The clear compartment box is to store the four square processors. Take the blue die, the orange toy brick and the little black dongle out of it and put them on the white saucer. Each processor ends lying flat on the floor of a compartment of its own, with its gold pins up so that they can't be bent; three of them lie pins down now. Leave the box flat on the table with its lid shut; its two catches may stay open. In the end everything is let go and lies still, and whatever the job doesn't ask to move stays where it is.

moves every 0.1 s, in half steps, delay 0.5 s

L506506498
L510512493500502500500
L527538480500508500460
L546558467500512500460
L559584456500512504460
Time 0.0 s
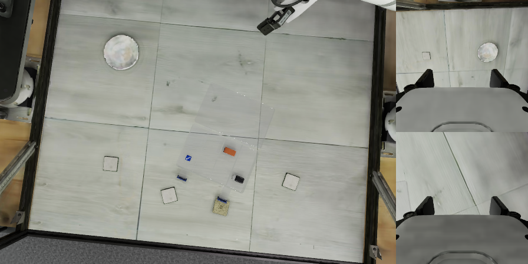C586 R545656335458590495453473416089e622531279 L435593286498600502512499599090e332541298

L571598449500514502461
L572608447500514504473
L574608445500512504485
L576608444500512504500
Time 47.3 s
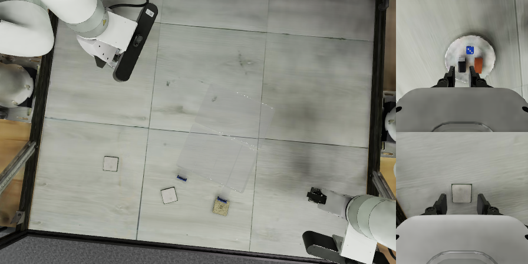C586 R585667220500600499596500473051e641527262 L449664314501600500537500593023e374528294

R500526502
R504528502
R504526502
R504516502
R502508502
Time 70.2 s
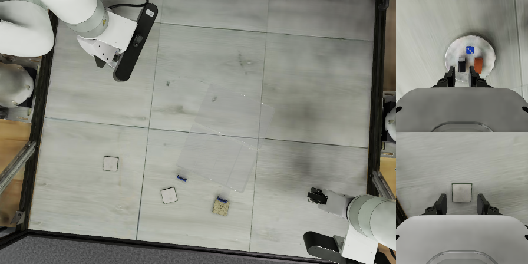C586 R585667220500600499596500473051e642527262 L449664314501600500537500593023e374528294

R502526500
R504528502
R504526502
R504516502
R504508502
R500504500500500500479
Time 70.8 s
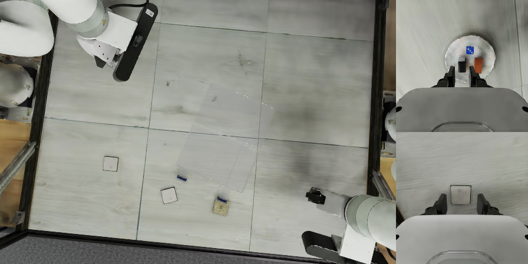C586 R584669219499600499596501473051e639527261 L449664314501600500537500593023e374528294

R500502500500500500479
R502500500500502500485
hold
hold
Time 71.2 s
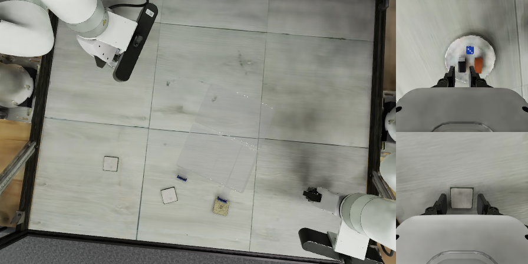C586 R585673220500600499596500473051e634528260 L449664314501600500537500593023e374528294

hold
hold
hold
hold
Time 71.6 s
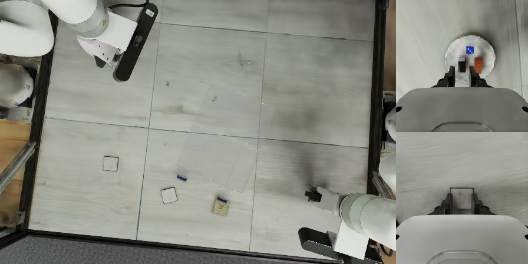C586 R585673220500600499596500472031e633528260 L449664314501600500537500593023e374528294

hold
hold
R500500500500500500521
R500500500500500500521
R500500500500500500515
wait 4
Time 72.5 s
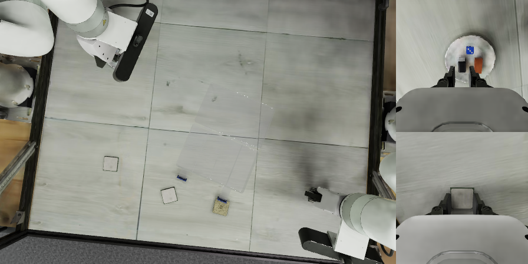C586 R585673220500600499596500472042e633528260 L449664314501600500537500593023e374528294

R500496500
R500492500
R498476500
R498462500
R494466496
R494476496
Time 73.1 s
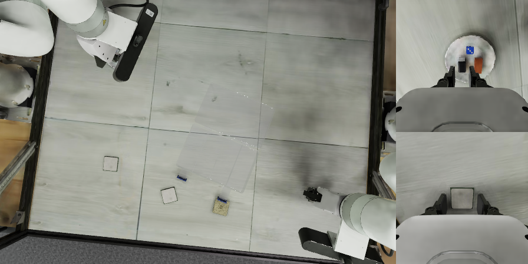C586 R585673220500600499596500472051e634528260 L449664314501600500537500593023e374528294

R498492500
R498502500
R500504502
hold
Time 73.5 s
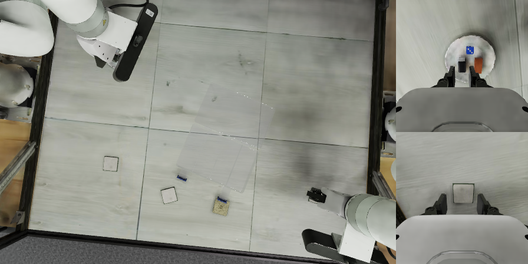C586 R586668220500600500596500472051e640527262 L449664314501600500537500593023e374528294

hold
hold
R500504500
R500506500
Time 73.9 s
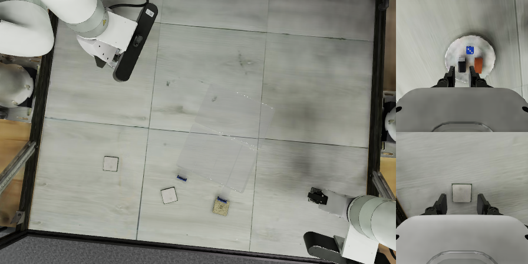C586 R585667220499600499596500472051e643527262 L449664314501600500537500593023e374528294

R500516500
R500526500
R504528502
R504526502
R502516502
R502510502
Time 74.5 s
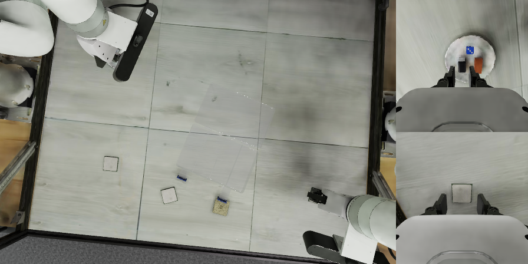C586 R585668220499600499596501472051e641527262 L449664314501600500537500593023e374528294

R500504500500500500479
R500500500500500500479
R500500500500500500485
hold
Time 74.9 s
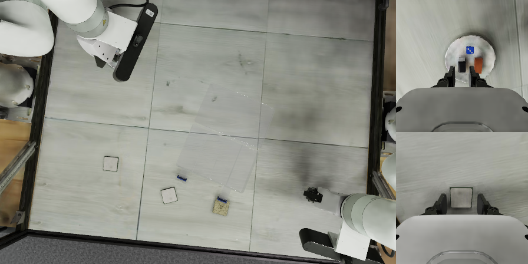C586 R585673220499600499596500472051e635528260 L449664314501600500537500593023e374528294

hold
hold
hold
hold
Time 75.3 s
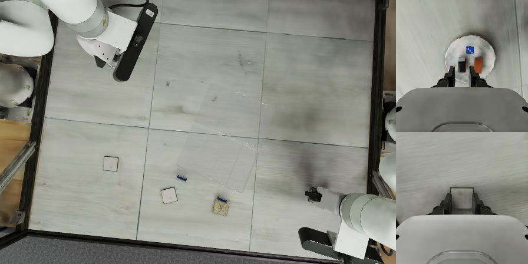C586 R585673220500600499596500472033e633528260 L449664314501600500537500593023e374528294

hold
hold
hold
R500500500500500500521
R500500500500500500521
R500500500500500500515
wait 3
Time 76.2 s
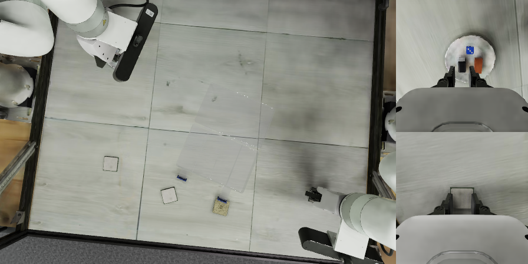C586 R585673220500600499596500473034e633528260 L449664314501600500537500593023e374528294

hold
R500494500
R500490500
R498476498
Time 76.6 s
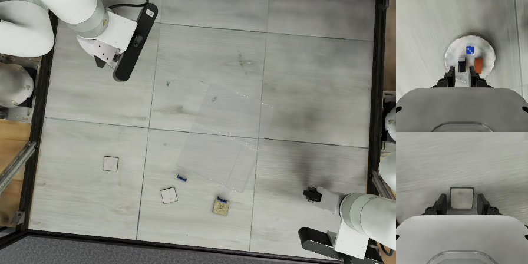C586 R585673220500600499596500473051e634528260 L449664314501600500537500593023e374528294

R500462498
R496464496
R494476496
R498492498
R498502498
hold
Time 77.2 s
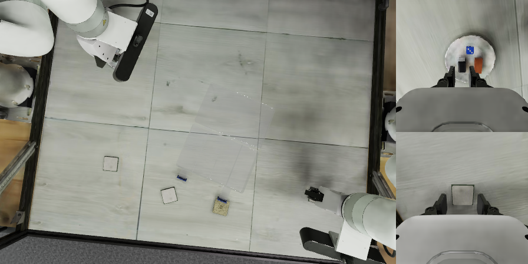C586 R586670220501600500596499472051e637528261 L449664314501600500537500593023e374528294

hold
hold
hold
R500502500
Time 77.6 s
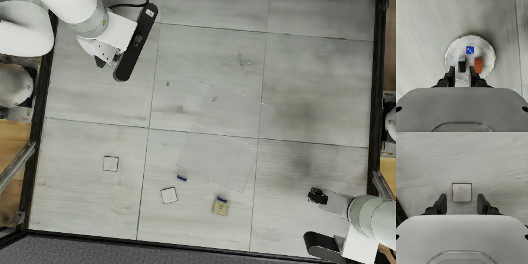C586 R585667220500600499596500472051e643527262 L449664314501600500537500593023e374528294

R500506500
R502518500
R502528502
R504528504
R504526502
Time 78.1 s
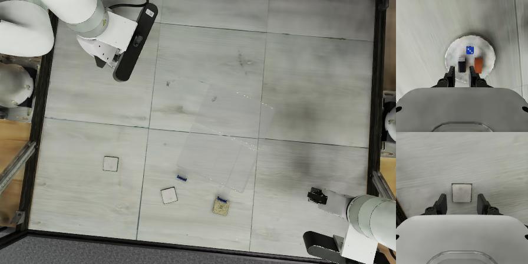C586 R585667220500600499596500472051e642527262 L449664314501600500537500593023e374528294

R502516500
R502508502
R500502500500500500478
R500502500500500500478
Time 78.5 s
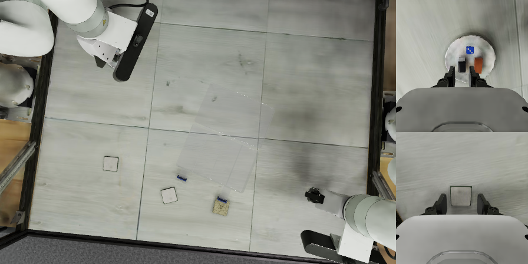C586 R585671220499600499596501473051e638528261 L449664314501600500537500593023e374528294

R500500500500500500485
hold
hold
hold
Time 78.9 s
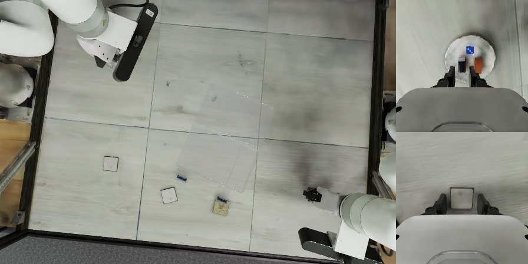C586 R585673220500600499596500473048e633528260 L449664314501600500537500593023e374528294

hold
hold
hold
hold
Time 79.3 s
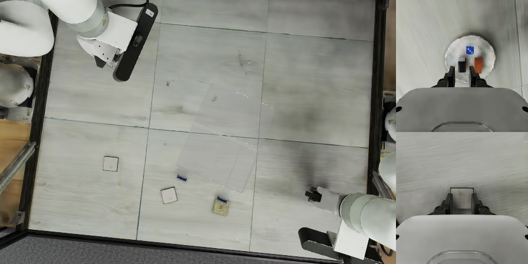C586 R585673220500600500596500473031e633528260 L449664314501600500537500593023e374528294

hold
R500500500500500500521
R500500500500500500521
R500500500500500500515
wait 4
R500496500
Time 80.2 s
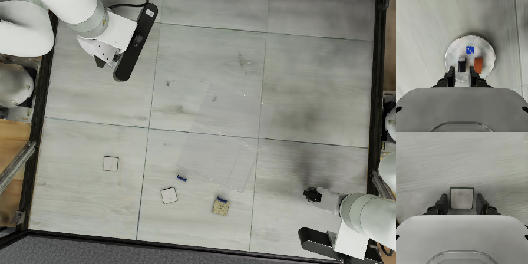C586 R585673220500600500596500473049e633528260 L449664314501600500537500593023e374528294

R500492500
R500476500
R500462500
R496466496
R494476496
R498492500
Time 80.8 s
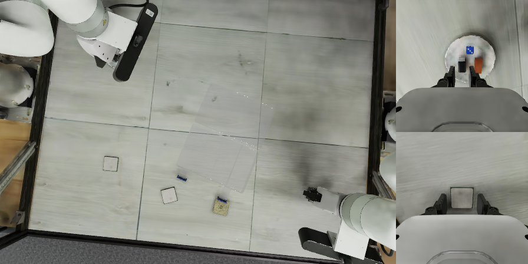C586 R585673220500600500596500472051e635528260 L449664314501600500537500593023e374528294

R498502500
R502504500
hold
hold
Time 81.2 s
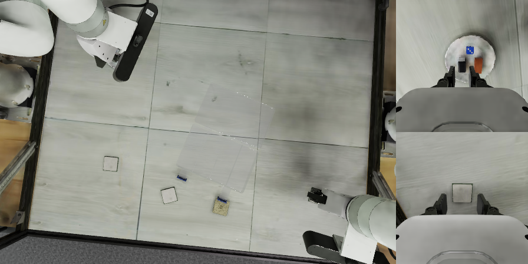C586 R585667220500600500596500473051e642527262 L449664314501600500537500593023e374528294

hold
R500504500
R500508500
R500518502
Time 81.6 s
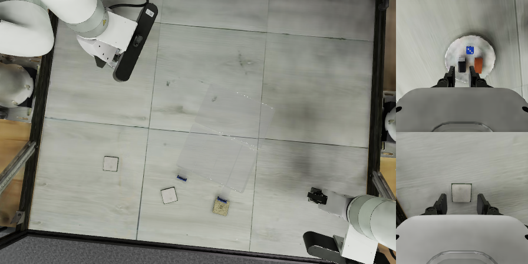C586 R585667220500600499596500473051e642527262 L449664314501600500537500593023e374528294

R502526502
R504528502
R504526502
R502516502
R502508502
R500502500500500500479
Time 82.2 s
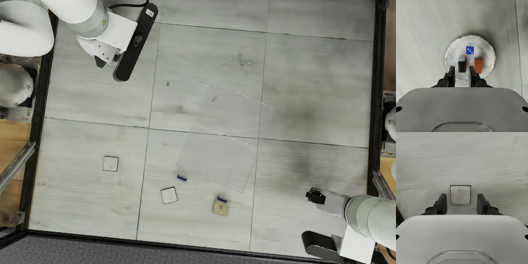C586 R584669220499600499596501473051e639527261 L449664314501600500537500593023e374528294

R500502500500500500479
R500500500500500500485
hold
hold
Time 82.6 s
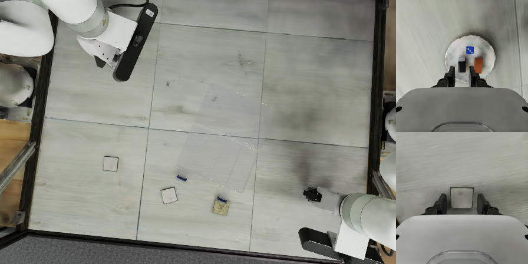C586 R585673220500600500596500473051e634528260 L449664314501600500537500593023e374528294

hold
hold
hold
hold
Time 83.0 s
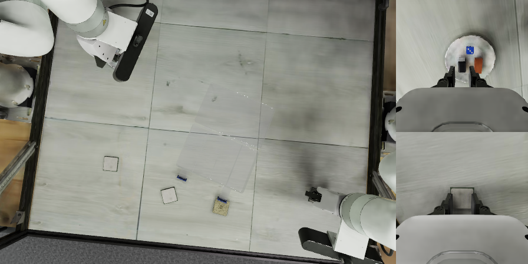C586 R585673220500600500596500473031e633528260 L449664314501600500537500593023e374528294

hold
hold
R500500500500500500521
R500500500500500500521
R500500500500500500515
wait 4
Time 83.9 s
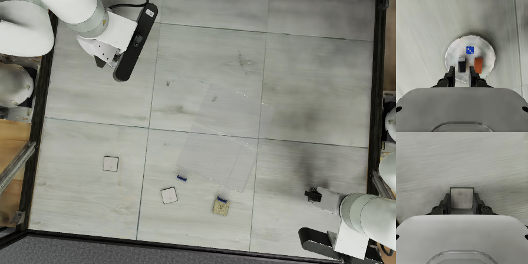C586 R585673220500600500596500473042e633528260 L449664314501600500537500593023e374528294

R500496500
R500492500
R500476498
R500462498
R496466496
R494476498
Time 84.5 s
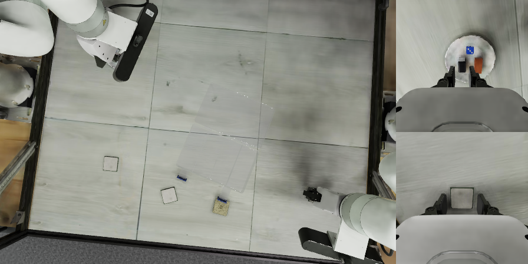C586 R585673220500600500596500473051e634528260 L449664314501600500537500593023e374528294

R498492500
R498502498
R500504500
hold
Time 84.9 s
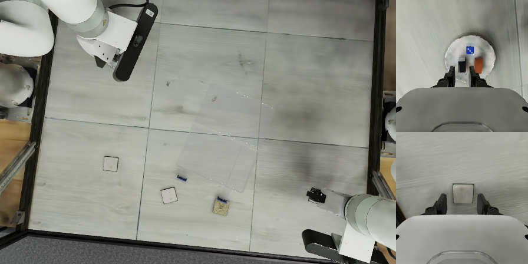C586 R586668220500600500596500473051e640527261 L449664314501600500537500593023e374528294

hold
hold
R502504500
R500508500
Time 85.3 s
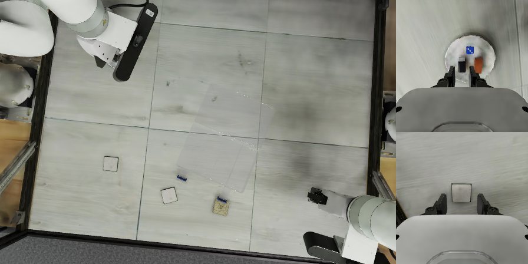C586 R585667220499600499596500473051e643527262 L449664314501600500537500593023e374528294

R502518502
R502528502
R504528502
R504526502
R502516500
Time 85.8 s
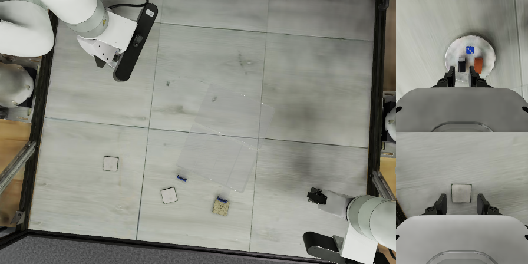C586 R585667220499600499596500473051e642527262 L449664314501600500537500593023e374528294

R504508502
R500502500500500500479
R500502500500500500479
R500500500500500500485
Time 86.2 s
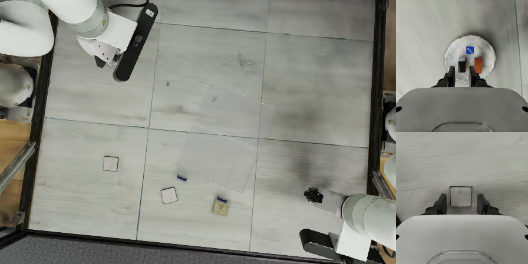C586 R585672220499600499596501473051e636528260 L449664314501600500537500593023e374528294

hold
hold
hold
hold
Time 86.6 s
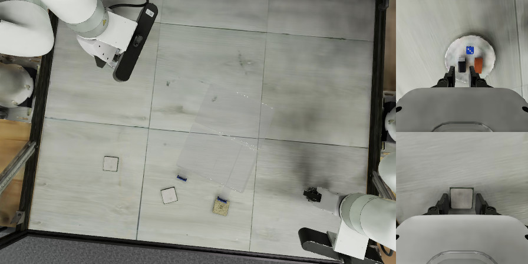C586 R585673220500600500596500473040e633528260 L449664314501600500537500593023e374528294

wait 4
R500500500500500500521
R500500500500500500521
R500500500500500500515
hold
hold
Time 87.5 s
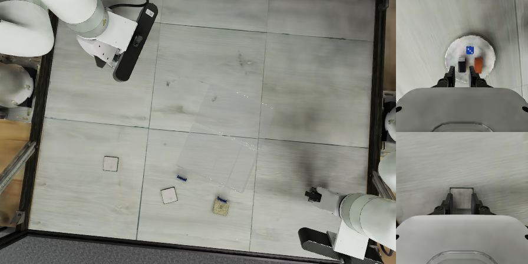C586 R585673220500600500596500473031e633528260 L449664314501600500537500593023e374528294

hold
hold
R500496500
R500492500
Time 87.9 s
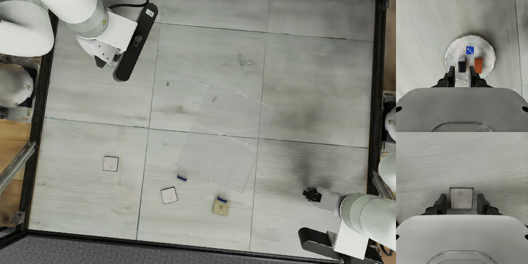C586 R585673220500600500596500473051e633528260 L449664314501600500537500593023e374528294

R500476500
R500462500
R496466496
R496476496
R498492500
R498502500
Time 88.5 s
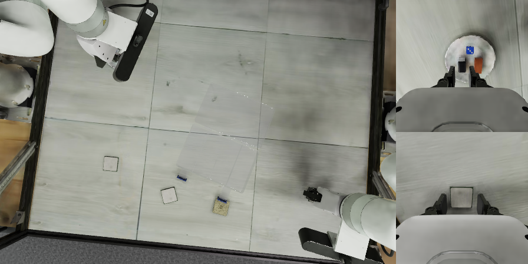C586 R585672220500600500596500473051e635528260 L449664314501600500537500593023e374528294

R500504500
hold
hold
hold
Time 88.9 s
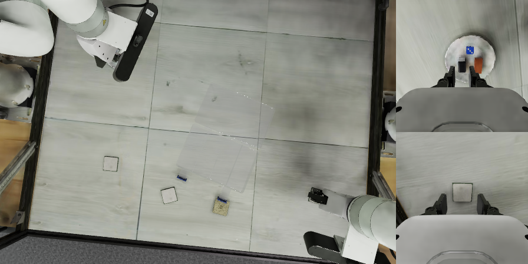C586 R585667220500600500596500473051e643527262 L449664314501600500537500593023e374528294

R500504500
R500508500
R502518500
R502526502
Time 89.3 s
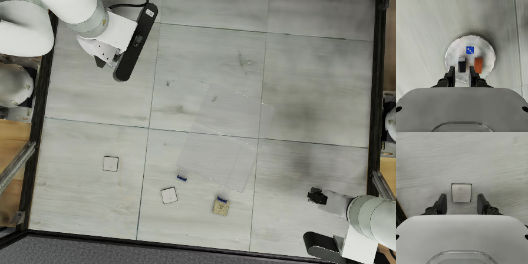C586 R585667220499600500596500473051e642527262 L449664314501600500537500593023e374528294

R504528504
R504526502
R502516500
R502508502
R500502500500500500479
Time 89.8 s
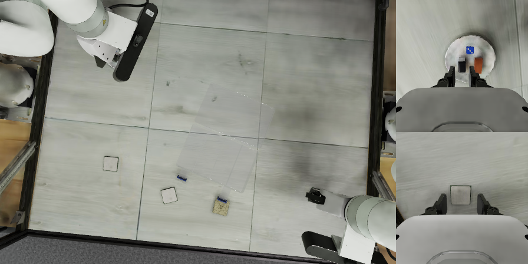C586 R584669219499600499596501473051e639527261 L449664314501600500537500593023e374528294

R500502500500500500479
R500500500500500500485
hold
hold
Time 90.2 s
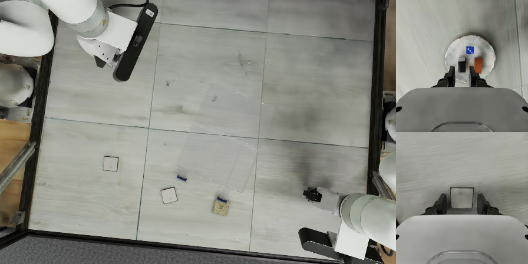C586 R585673220500600500596500473051e633528260 L449664314501600500537500593023e374528294

hold
hold
hold
hold
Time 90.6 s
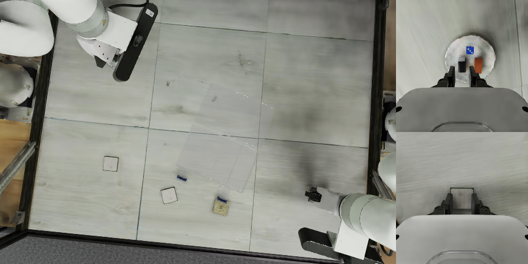C586 R585673220500600500596500473031e633528260 L449664314501600500537500593023e374528294

hold
hold
R500500500500500500521
R500500500500500500521
R500500500500500500515
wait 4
